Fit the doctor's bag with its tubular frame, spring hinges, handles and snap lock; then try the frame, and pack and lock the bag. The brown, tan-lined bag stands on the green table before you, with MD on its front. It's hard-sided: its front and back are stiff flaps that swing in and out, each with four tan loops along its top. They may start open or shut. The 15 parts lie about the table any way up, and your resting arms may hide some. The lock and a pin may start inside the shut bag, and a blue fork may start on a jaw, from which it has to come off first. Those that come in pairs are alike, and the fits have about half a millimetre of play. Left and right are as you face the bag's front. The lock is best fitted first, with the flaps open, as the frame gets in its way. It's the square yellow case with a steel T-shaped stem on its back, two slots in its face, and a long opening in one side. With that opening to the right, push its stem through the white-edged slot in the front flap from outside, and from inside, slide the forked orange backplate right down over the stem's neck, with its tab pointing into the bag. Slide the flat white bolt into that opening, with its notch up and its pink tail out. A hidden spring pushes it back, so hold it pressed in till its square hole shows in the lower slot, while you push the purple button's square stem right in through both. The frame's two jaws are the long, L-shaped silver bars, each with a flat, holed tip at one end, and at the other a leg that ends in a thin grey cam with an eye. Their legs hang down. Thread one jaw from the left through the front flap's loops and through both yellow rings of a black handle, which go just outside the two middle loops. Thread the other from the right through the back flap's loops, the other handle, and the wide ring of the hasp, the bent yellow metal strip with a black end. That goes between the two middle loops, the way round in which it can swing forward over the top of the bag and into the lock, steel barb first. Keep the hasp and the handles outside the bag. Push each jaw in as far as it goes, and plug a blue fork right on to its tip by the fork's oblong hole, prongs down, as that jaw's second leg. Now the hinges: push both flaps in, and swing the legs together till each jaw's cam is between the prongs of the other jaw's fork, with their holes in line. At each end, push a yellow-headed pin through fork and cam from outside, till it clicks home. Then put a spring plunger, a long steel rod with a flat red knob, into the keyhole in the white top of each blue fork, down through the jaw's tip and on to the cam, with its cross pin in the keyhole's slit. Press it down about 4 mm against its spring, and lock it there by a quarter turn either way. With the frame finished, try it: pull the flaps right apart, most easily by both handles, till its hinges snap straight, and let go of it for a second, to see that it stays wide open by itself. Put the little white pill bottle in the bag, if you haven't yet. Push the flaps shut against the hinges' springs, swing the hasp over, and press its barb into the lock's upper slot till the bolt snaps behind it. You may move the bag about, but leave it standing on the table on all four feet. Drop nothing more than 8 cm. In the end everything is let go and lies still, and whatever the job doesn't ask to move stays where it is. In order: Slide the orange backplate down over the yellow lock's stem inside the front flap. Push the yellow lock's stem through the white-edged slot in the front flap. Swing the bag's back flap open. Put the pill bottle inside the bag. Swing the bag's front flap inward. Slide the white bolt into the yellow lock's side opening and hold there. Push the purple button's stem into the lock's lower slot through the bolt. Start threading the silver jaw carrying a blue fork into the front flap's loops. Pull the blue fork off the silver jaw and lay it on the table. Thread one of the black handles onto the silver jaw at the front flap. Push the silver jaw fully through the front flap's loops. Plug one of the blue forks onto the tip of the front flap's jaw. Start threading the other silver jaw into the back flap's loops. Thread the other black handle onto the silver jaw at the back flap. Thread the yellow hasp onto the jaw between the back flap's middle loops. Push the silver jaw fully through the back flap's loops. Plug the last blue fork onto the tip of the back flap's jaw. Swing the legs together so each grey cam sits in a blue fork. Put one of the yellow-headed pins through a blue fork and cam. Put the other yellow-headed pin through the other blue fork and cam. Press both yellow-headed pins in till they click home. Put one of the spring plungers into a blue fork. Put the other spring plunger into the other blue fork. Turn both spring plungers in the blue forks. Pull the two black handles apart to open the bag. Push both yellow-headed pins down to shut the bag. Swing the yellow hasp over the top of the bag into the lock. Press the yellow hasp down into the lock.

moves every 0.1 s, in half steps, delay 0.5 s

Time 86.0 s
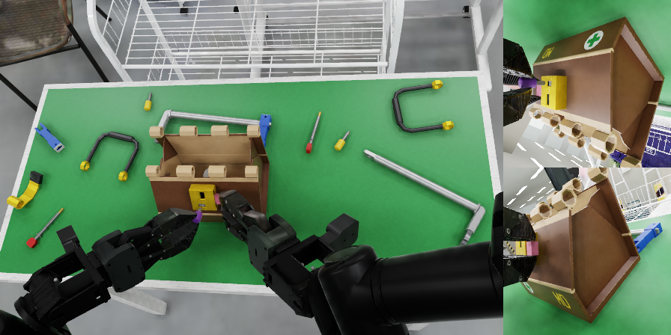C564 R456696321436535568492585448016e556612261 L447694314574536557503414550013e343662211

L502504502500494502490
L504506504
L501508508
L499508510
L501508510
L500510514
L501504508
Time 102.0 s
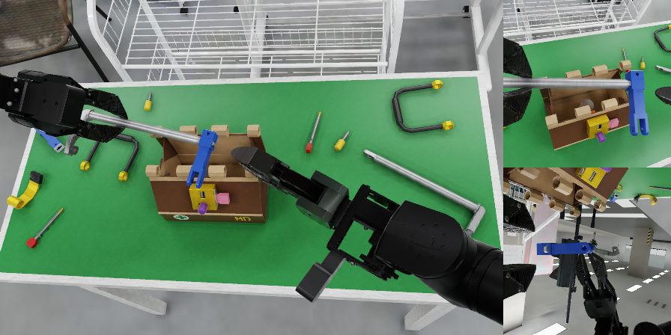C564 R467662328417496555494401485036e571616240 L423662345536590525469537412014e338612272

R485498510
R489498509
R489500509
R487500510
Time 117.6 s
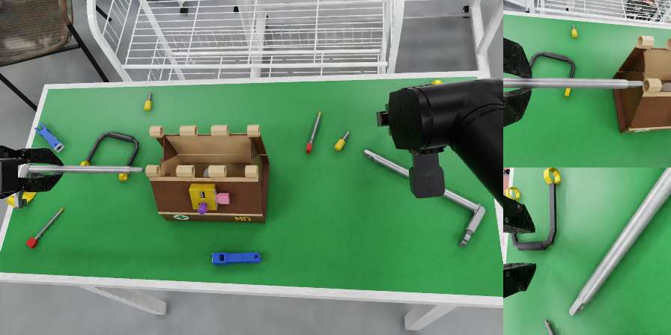C564 R541716367501586550400504495034e552616265 L382687339532586540492544411014e319609241

R506508499
R504502500
R504502498500498498466
R504502498500498498466
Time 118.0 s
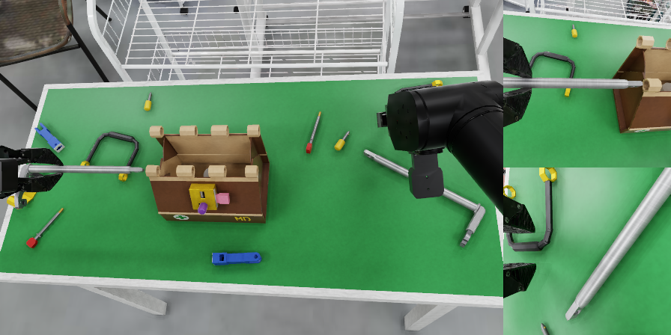C564 R541718367501586550400504495034e550618266 L382687339532586540492544411014e319609241

R502502498500500498475
R504500498500500498490
R502500498500500498490
R504500500500500500490
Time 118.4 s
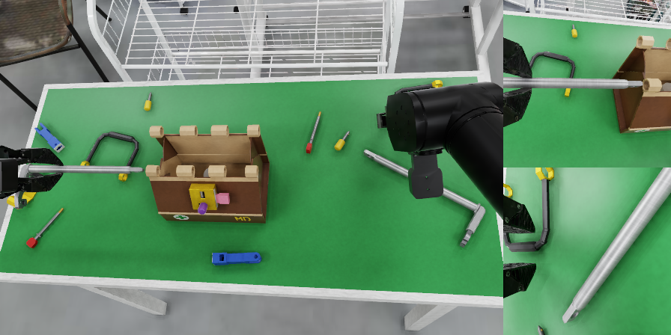C564 R541718367501586550400504495026e550618266 L382687339532586540492544411014e319609241

R504500500
R506500499
R504502500
R504502500
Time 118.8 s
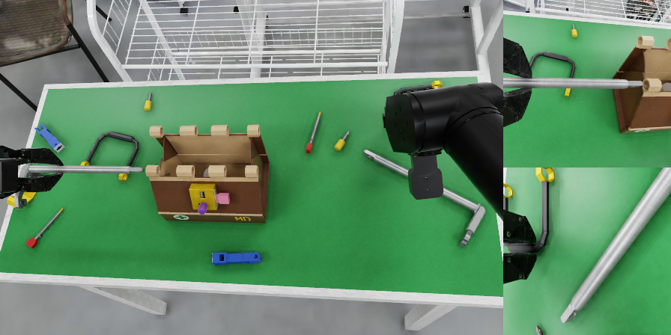C564 R541719367502586550400505495011e550618266 L382687339532586540492544411014e319609241

R504502498
hold
hold
R504500498
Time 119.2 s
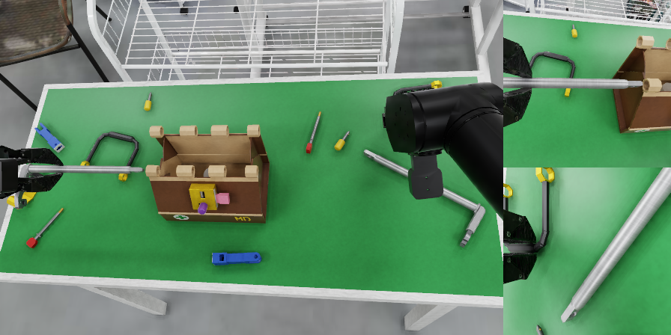C564 R541718367501586550400505495011e550618266 L382687339532586540492544411014e319609241

R504500498
R504500500
hold
hold
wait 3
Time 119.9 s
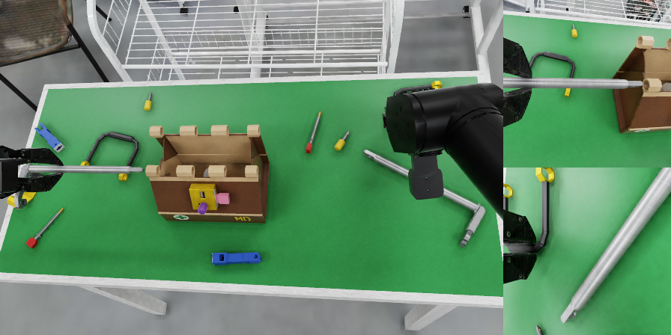C564 R541719367501586550400505495011e550618266 L382687339532586540492544411014e319609241

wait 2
R499470494
R499440488
R477424476502494498490
R453426461504488498490
R434454453504480500490
R433474457504478500490
R433486457504478500490
R457490473504486500490
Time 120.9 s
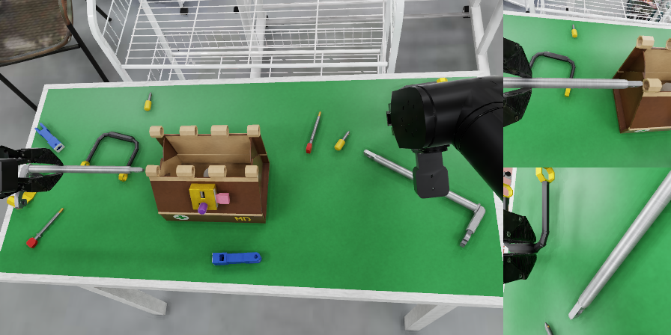C564 R541710364503586550400507494011e555614262 L382687339532586540492544411014e319609241

R458490471504486498490
R450486464506480497490
R437484457506476497490
R458490471504484500490
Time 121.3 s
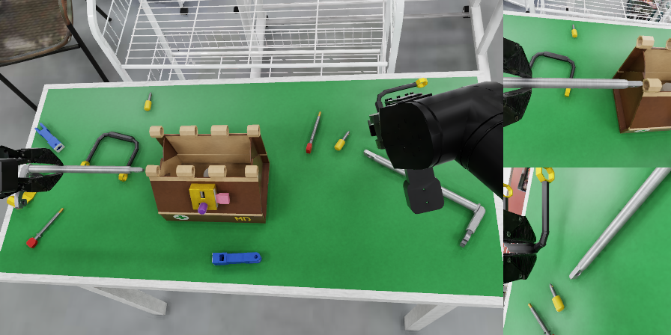C564 R529703355497585552402508480011e561610256 L382687339532586540492544411014e319609241

R460488468504482500490e512506483
R455484461506478497490
R443480456504476498490
R444474454506474497490
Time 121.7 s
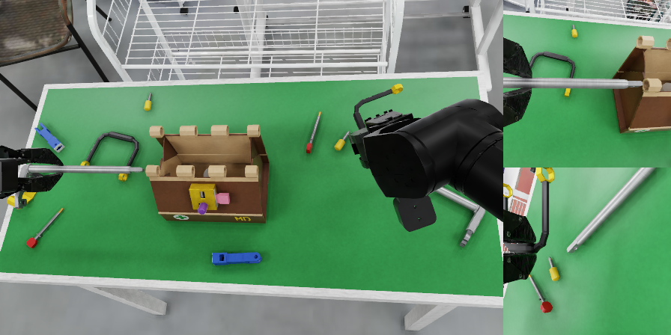C564 R519701348492584554406511468011e564609252 L382687339532586540492544411014e319609241

R450468453508470497490
R459476458504474498490
R461474458504474498490
R461466454507472495490
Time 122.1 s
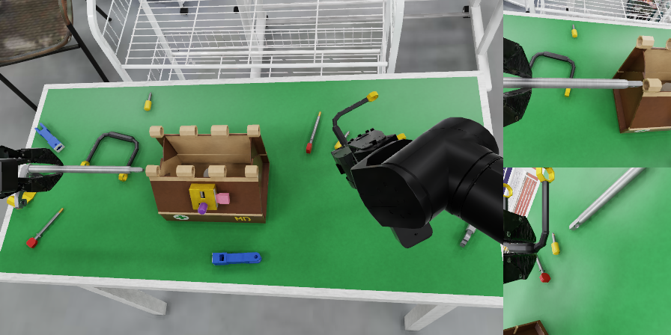C564 R512699342486582555411514457011e567609249 L382687339532586540492544411014e319609241

R469472459506478497490
R463466456506472497490
R460458448507466495490
R446460450507466495490
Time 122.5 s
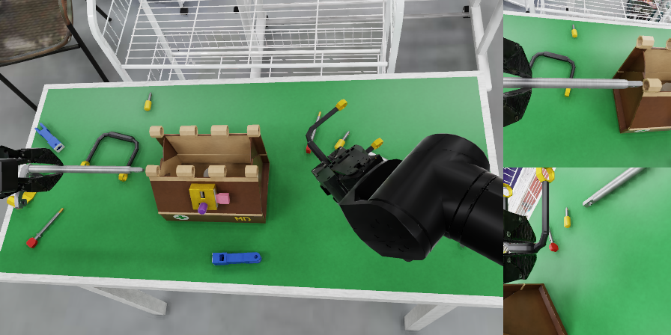C564 R502693333476580555423518439011e569606245 L382687339532586540492544411014e319609241

R441468458507468495490
R452478471506474497490e500504502
R449490478504478498490e494510515
R435496481506478497490
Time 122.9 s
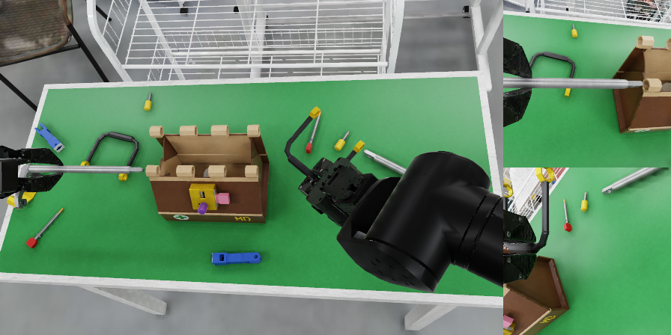C564 R494685324467579553437524426011e571604241 L382687339532586540492544411014e319609241

R423498481506474497490
R454498489502484500490
R454500489502484500490
R438504489506478497490
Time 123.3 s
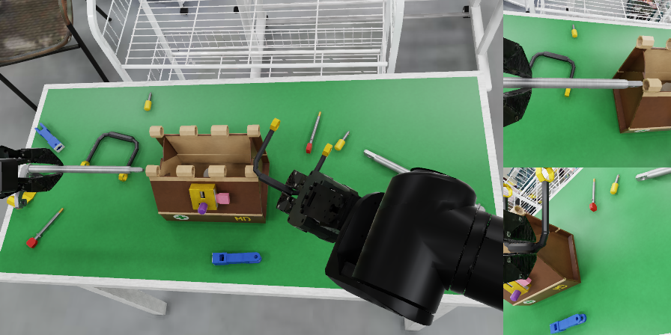C564 R485681317460578549453529416011e571603242 L382687339532586540492544411014e319609241

R424506483506474497490
R456504487502486500490
R461506492502486500490
R453508493504484498490
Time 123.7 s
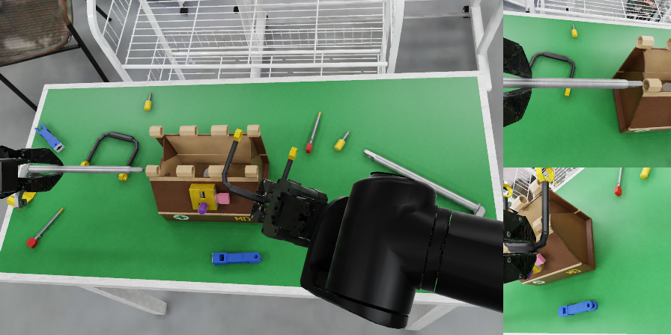C564 R473681315455577545466532412011e568604248 L382687339532586540492544411014e319609241

R448508490504482498490
R461506492502486498490
R471506493500490500490e486514516
R482510498e493518509
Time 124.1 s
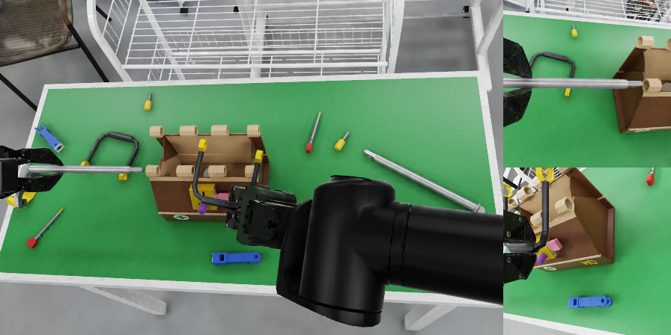C564 R462682313450576541479535409011e563604255 L382687339532586540492544411014e319609241

R492514499
R494514501502498500490
R494516499
R496516496
